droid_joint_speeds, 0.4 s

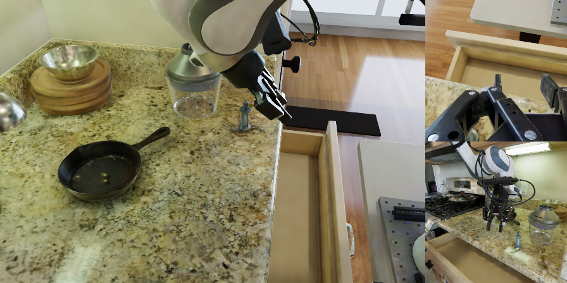R joints -2 5 -12 -133 -23 104 -16, 328 -182 108, -60 -25 -76, -26 96 -11, 49. Camera 315 467 517, 19 -77 -61, -97 -24 0

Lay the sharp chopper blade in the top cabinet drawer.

[0.10, 0.06, 0.08, 0.00, -0.41, 0.07, -0.27, 0.43]
